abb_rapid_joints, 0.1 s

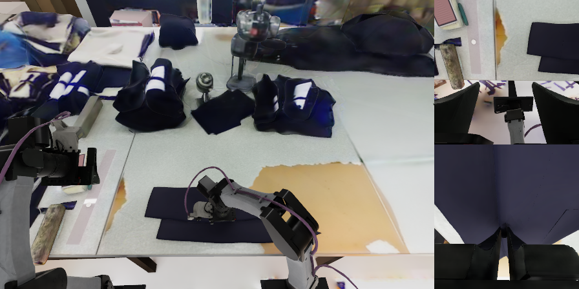R joints 44 112 74 -52 1 -48, 256 -105 24, 1 -1 -100, 100 3 1, 9. L joints 11 84 111 -87 6 10, 275 348 327, 51 -1 -86, -2 -100 0, 87. Camera -60 -41 883, 63 -2 -77, -3 -100 0
T_ROB_R: MoveAbsJ [43.7,112.5,74.1,-51.5,0.7,-47.8], vmax, fine, tool0;
T_ROB_R: g_MoveTo 9.0;
T_ROB_L: MoveAbsJ [10.6,84.4,111.0,-86.6,6.1,10.0], vmax, fine, tool0;
T_ROB_L: g_MoveTo 87.0;

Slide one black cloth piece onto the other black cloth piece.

T_ROB_R: MoveAbsJ [43.5,111.8,73.7,-53.4,0.4,-48.0], vmax, fine, tool0;
T_ROB_R: g_MoveTo 0.0;
